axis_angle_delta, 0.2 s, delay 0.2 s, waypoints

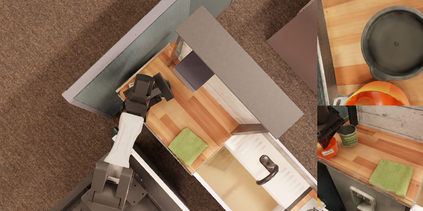R 226 179 43, 30 19 -94, -17 -95 -24, 39. Camera 217 50 1449, 4 4 -100, 74 -68 0

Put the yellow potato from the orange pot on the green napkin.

position: 0.5 0.6 -0.4; rotation: 0.27 -0.96 0.01 1.3; gripper: 4.0
